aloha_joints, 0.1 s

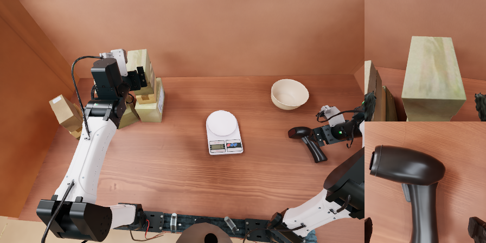R joints -36 110 87 -56 -14 -53, 346 -459 111, 30 8 -95, 31 -95 1, 87. L joints -1 83 82 -20 -7 -3, 457 273 363, 92 13 -36, 13 -99 0, 92. Camera -3 3 822, 49 12 -86, 7 -99 -9
[-0.010, 1.443, 1.426, -0.358, -0.125, -0.049, 1.00, -0.632, 1.916, 1.512, -0.982, -0.248, -0.932, 0.95]

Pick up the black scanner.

[-0.014, 1.563, 1.518, -0.332, -0.128, -0.052, 1.00, -0.639, 1.944, 1.415, -0.876, -0.253, -0.939, 0.94]
